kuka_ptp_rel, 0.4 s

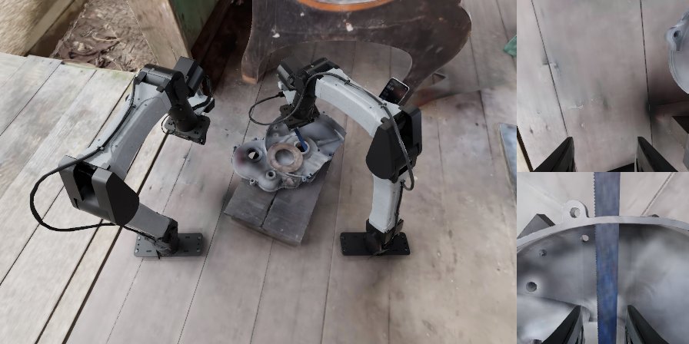R joints 35 113 105 -72 2 14, 341 -75 156, 16 7 -98, 36 -93 0, 30. L joints -21 83 85 -83 0 1, 252 215 215, 14 -6 -99, -38 -93 0, 41. Camera -198 40 850, 47 0 -88, 0 -100 0

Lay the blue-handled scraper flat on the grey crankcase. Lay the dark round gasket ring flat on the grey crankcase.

R: PTP_REL {A1 -0.10, A2 1.18, A3 8.22, A4 -6.88, A5 0.07, A6 0.01}
R: GRIP(30.2)
L: PTP_REL {A1 0.00, A2 0.00, A3 0.07, A4 0.00, A5 0.00, A6 0.00}
L: GRIP(42.3)
